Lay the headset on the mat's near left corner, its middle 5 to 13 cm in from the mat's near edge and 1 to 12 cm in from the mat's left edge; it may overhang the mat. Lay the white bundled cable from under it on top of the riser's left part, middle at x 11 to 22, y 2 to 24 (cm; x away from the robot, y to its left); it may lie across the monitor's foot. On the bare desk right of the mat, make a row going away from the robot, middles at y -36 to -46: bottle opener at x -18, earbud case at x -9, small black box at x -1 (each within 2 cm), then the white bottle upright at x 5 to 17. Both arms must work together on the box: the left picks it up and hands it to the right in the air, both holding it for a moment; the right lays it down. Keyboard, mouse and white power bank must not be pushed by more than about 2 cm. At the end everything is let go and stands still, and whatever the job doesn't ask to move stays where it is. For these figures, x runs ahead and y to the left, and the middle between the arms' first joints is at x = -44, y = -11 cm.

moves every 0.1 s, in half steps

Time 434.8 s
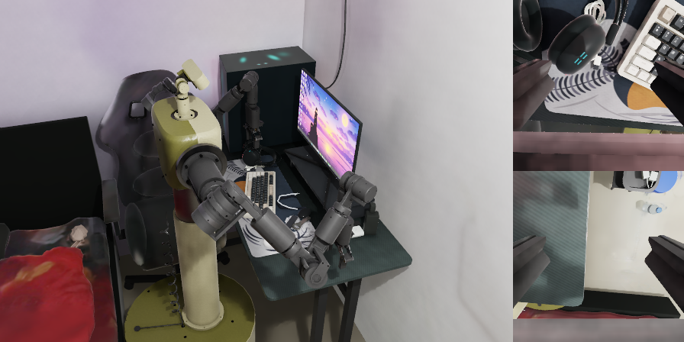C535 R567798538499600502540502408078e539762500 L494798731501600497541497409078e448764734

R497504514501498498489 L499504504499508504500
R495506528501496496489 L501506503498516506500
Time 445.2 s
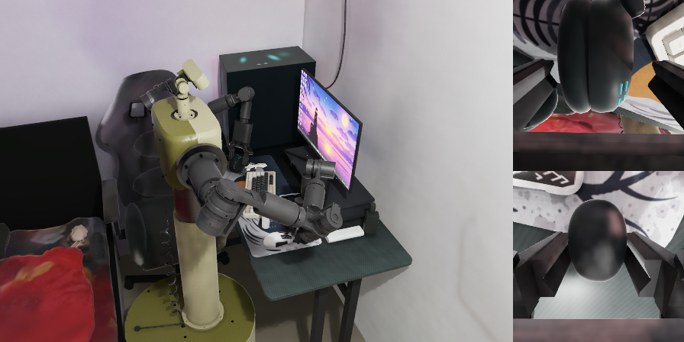C535 R546823592499600501587501549044e542752523 L476820725485593467578491438076e427768745

R501490406500514500490
R500502392500514500490
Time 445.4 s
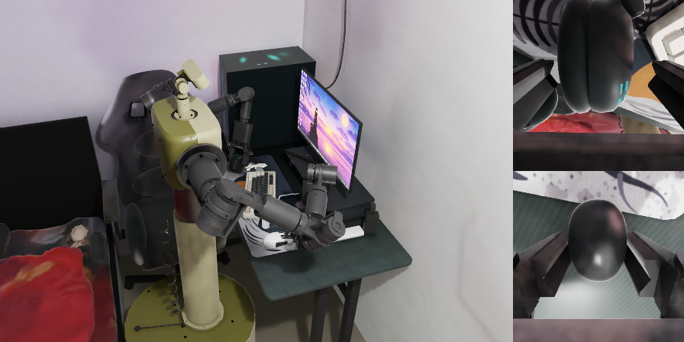C535 R546822581499600501590500544044e543752513 L476820725485593467578491438076e427768745

R501506389500512500490
R503516411498510499490
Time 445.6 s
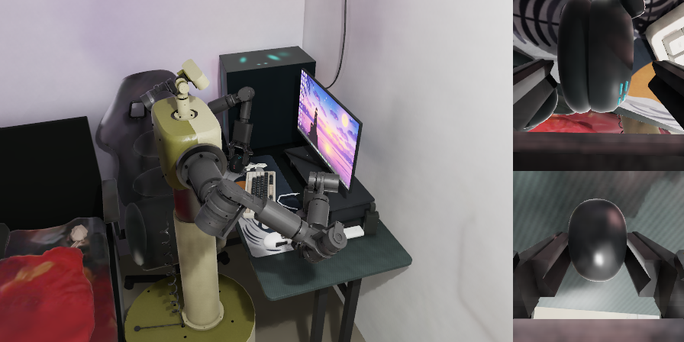C535 R547823570499600501592501540044e543753502 L476820725485593467578491438076e427768745

R504522437500508500490
R502534468
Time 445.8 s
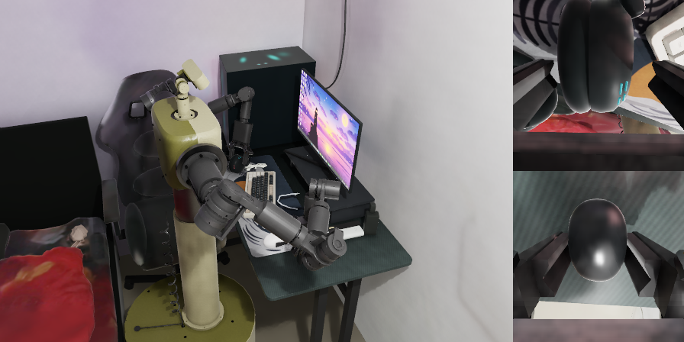C535 R547826565499600501592500538044e542754496 L476820725485593467578491438076e427768745

R501542492
R500534500
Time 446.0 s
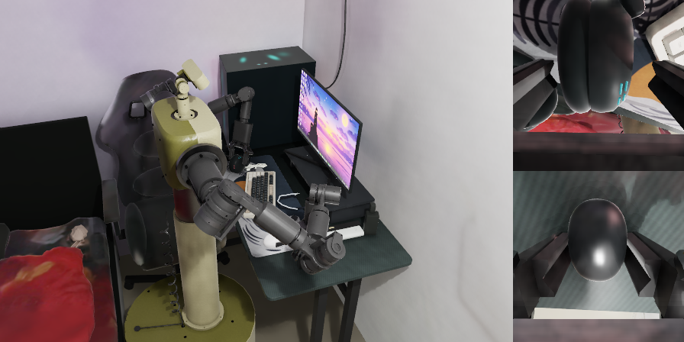C535 R547829564499600501593500538044e541755495 L476820725485593467578491438076e427768745

R498526499
R500512500500500500524
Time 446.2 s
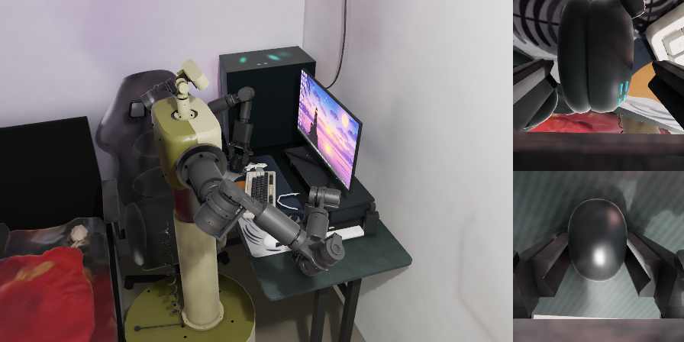C535 R547832564499600501593501538044e540756495 L476820725485593467578491438076e427768745

R500502500500500500524
R500500500500500500523
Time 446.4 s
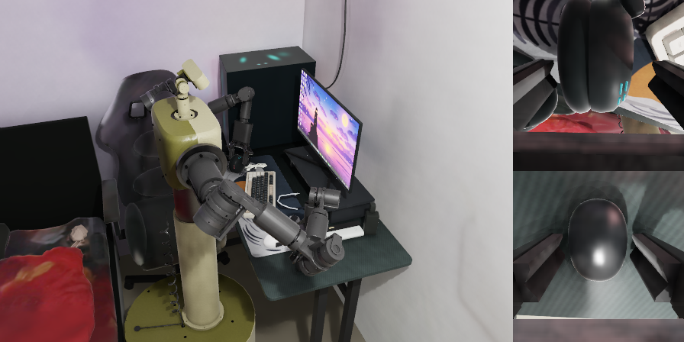C535 R547833564499600501593501538061e540756495 L476820725485593467578491438076e427768745

R500500500500500500510
hold
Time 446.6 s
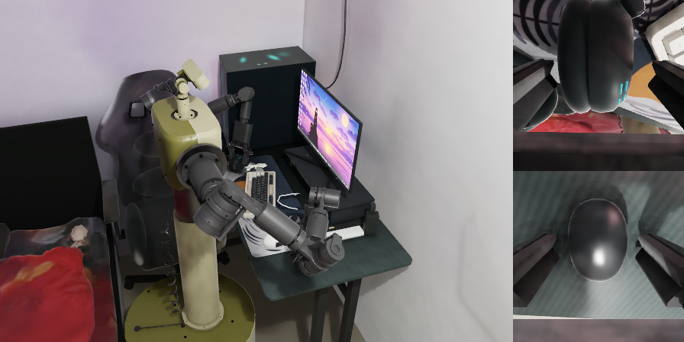C535 R547833564499600501593501538066e540756495 L476820725485593467578491438076e427768745

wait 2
R500486500 L501486503
R499472502 L502470505
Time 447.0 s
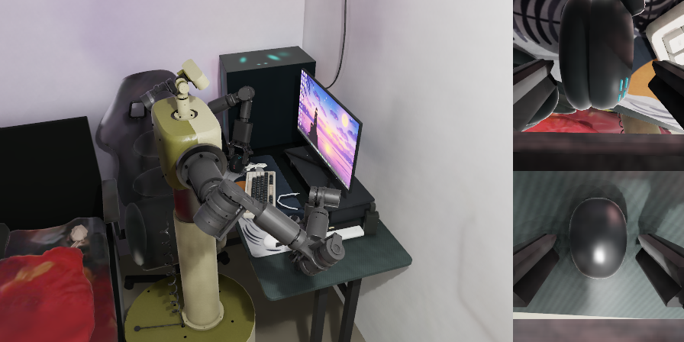C535 R547832564499600501593501538066e540756495 L475820725484593467578491438076e427768745

R502462516500508500490 L507444509
R503456529502516501490 L507422514
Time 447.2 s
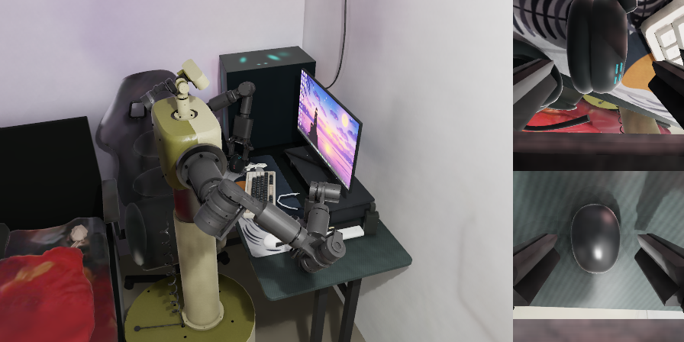C535 R547827566499600501594501534060e542755498 L476812726484593467578492438076e430764746

R506470567506532500492 L514442514503504497480
R508486598509548499500 L520470514507508494480
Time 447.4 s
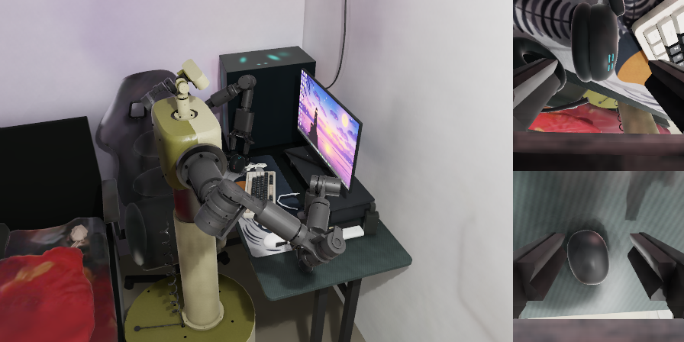C535 R548824574499600504598500519054e542755504 L478807728485594469577491437063e433761748

R508492611511552500500 L530500516513524484485
R507494617513554501500 L538524519520538476500e489496511
